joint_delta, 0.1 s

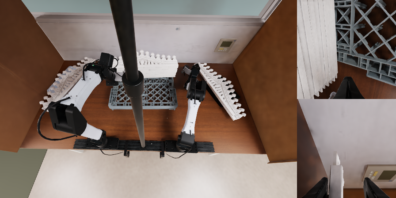R joints -12 158 100 57 10 -89, 665 -430 70, 92 -39 0, 0 0 100, 40. L joints -10 84 76 -51 -2 76, 364 183 226, 51 -7 -86, -86 -8 -50, 0. Camera -145 -47 863, 50 2 -86, 5 -100 0

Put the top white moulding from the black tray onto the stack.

R502505503488499504501
